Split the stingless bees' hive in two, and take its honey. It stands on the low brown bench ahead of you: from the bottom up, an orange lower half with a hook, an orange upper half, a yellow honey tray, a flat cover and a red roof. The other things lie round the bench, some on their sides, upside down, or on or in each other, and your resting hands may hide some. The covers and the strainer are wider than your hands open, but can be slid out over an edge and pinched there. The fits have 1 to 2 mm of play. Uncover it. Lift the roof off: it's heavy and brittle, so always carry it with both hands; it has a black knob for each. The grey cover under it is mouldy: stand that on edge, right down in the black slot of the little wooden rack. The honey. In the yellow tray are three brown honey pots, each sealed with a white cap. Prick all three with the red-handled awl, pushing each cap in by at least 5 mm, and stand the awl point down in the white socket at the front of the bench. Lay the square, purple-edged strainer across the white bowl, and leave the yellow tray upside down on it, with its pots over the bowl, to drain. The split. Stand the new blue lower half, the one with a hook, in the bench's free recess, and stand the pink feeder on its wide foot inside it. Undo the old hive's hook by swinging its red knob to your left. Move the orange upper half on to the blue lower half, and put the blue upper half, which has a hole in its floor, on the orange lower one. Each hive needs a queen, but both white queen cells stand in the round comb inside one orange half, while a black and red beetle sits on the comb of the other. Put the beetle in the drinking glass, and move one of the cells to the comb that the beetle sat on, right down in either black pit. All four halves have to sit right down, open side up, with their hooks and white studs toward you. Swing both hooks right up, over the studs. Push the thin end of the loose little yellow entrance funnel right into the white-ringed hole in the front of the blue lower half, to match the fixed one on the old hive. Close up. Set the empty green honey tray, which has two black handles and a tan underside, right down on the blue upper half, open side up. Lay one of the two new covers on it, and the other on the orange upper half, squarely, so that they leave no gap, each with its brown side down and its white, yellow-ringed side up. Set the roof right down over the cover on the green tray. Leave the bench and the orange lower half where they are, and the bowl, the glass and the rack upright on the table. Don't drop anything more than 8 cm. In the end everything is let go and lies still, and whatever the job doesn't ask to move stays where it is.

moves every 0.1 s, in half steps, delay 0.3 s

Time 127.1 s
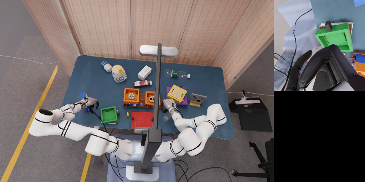C560 R556800379449586495491501600013e616716333 L429786372545581462527528592033e402674313

R508528492
R498520498
R498506498
hold
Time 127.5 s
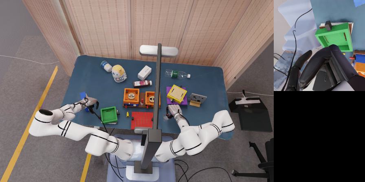C560 R562801370450586495492501600013e622716324 L429786372545581462527528592033e402674313

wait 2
R500504500502498496492
R500508502502496492492
R500510502
R500512500
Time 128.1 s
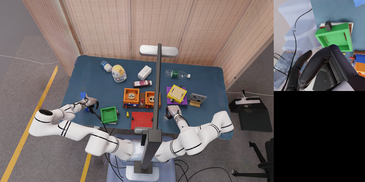C560 R562803369450586495491501600013e621718324 L429786372545581462527528592033e402674313

R500512498
R500506498500500500522
R500502500500500500522
R500500500500500500510
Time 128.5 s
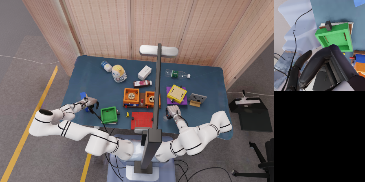C560 R562805370453588495490500599013e620719325 L429786372545581462527528592033e402674313

hold
hold
hold
hold
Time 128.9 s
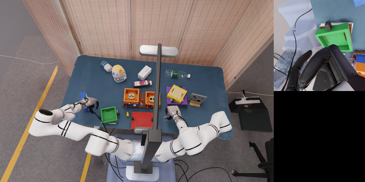C560 R562806370453588495490500599022e620719325 L429786372545581462527528592033e402674313

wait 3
R514474501 L539502526506506500500
R528448503 L578506553510510498500
R552452502504500496500 L607504561512512491500
R566466495506498492500 L601506562512512493500
R590468490505498488500 L599508562512512493500
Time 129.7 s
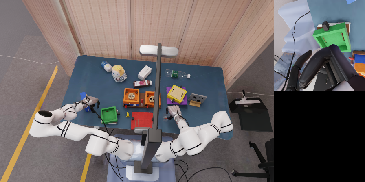C560 R564802369453588494490501599022e622716324 L433787375542583463530526592033e401678313

R602460489505496486500 L603506563512512493500
R610458487507496482500 L603506563512512495500
R610460487507496482500 L601506564510512496500
R610460487505496484500 L601506562510514496500e539550570
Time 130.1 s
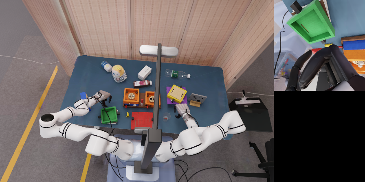C560 R579793369457590498489497599022e627700317 L452788388543584466538517591033e398697317

R610458487505494484500 L599506562512514495500
R610458487507494482500 L599510560512514495500
R609460485507494480500 L597510560510512496500
R562478491503496488500 L584506550508510496500
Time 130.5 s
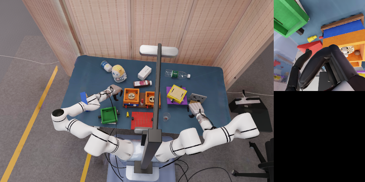C560 R602784367467594501487494599022e628683307 L472789401542585470547508588033e404710330

R518494497 L570504539508510498500
L543518516504504500500
L526528497e518524505
L510520492e506510502
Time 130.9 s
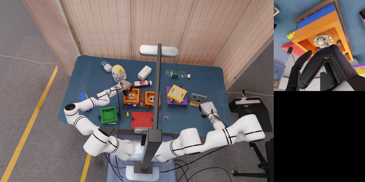C560 R618778365476597504483492598022e626675302 L490791412542586472554501584033e414718340

L502510496
L504502498
L504500498
L504500498
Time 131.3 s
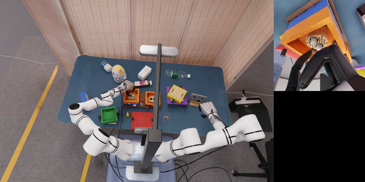C560 R618778365476597504483492598022e626675302 L494794413542587473554500584033e418721342

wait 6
L504512498
L508520494
L506520494
L502516498500500500483
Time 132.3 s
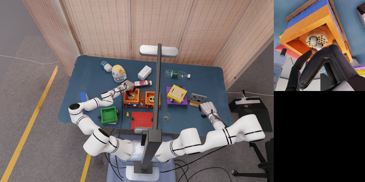C560 R618778365476597504483492598022e626675302 L495794413542587473555500584033e418722342

L500514500500500500483
L502514498500500500493
L502514496
L502512496
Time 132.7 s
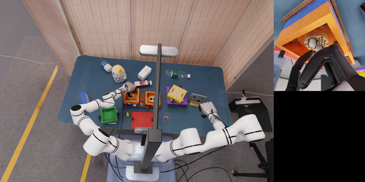C560 R618778365476597504483492598022e626675302 L496798412541587472555500583027e420725342

L500510498
L498508500
L496504502500498500480
L496502502500498500480
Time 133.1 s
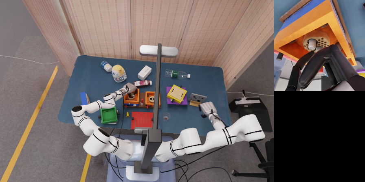C560 R618778365476597504483492598023e626675302 L498800411541587472556500583022e420728341

L496500504500498500492
L496500502500498500492
L494500502500498500492
L496500502
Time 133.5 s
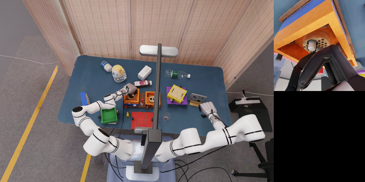C560 R618778365476597504483492598023e626675302 L498801410541587472556500583012e421729341

hold
hold
hold
hold
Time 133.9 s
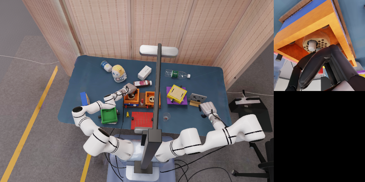C560 R618778365476597504483492598023e626675302 L497801411541587472555500584012e421728341

L498464500
L500430500
L528436503
L556462500
L584480492
L598486492
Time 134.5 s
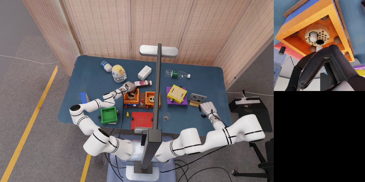C560 R618778365476597504483492598023e626675302 L498794411542586472554501584012e420724342

L598506490e570514535
L590524492e571518529
L580552492502506504492
L584566490
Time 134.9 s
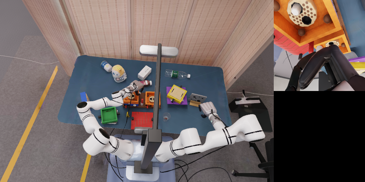C560 R618778365476597504483492598023e626675302 L513790410542586473554500584012e429727348

L572562489
L560548489
L532538495
L514536495e522506499
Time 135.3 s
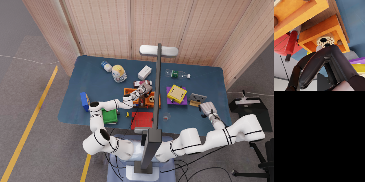C560 R618778365476597504483492598023e626675302 L529800410541587473555500583012e443733350

L504522498e510496506
L500508500
hold
hold
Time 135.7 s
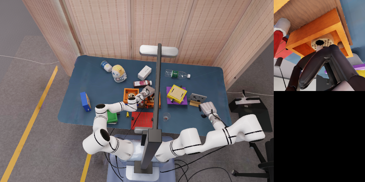C560 R618778365476597504483492598023e626675302 L535807408542586472555500584012e450737349

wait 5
L498506500504500496492
L498512500508500490492
L498514496504500492492
L500514496e498504496
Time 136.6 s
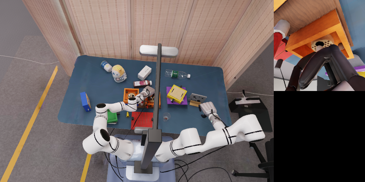C560 R618778365476597504483492598023e626675302 L535808409541587473556499583012e451737349

L500512498e502496504
L498516500
L500510500
L502506496498500500522
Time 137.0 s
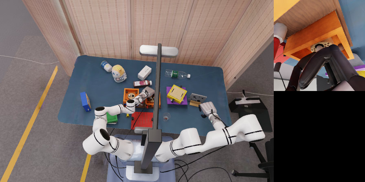C560 R618778365476597504483492598023e626675302 L535810409546586475556494583012e449741346

L502502498498500500522
L502500498500500500511
L500500500500500500505
hold
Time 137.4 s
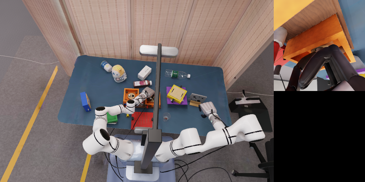C560 R618778365476597504483492598023e626675302 L534812409545586475556495583017e450741346

hold
hold
hold
hold
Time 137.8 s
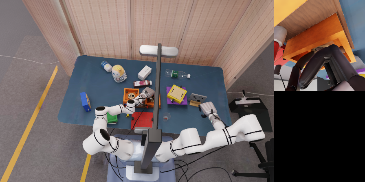C560 R618778365476597504483492598023e626675302 L535812409545586475556495583022e449740347

hold
L486474509
L473448515
L475428517504494510531
L490420506505488520531
L492420494503490524516e524418549
L478424497503488524505e524418541
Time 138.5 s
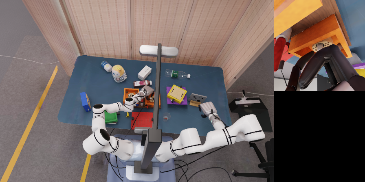C560 R618778365476597504483492598023e626675302 L531805410544586475555496584029e447735350

L448442498505486526500
L434458493505486524500
L407478490505484530500
L389490487506482534500
